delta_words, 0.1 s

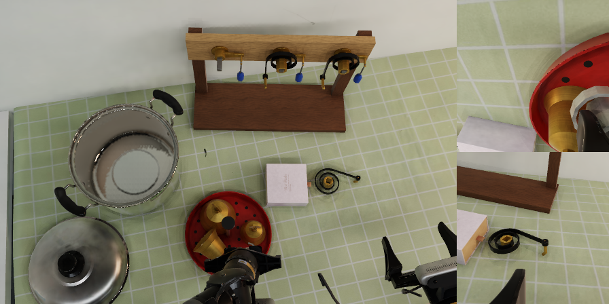R 346 834 131, -20 34 92, 97 -8 24, 100. L 38 925 113, 15 91 39, -98 18 -3, 20. Camera 987, 0 94 34, 100 0 0

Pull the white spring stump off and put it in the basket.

R right 0 tipaway 0 L right 0 tipaway 0 close 20
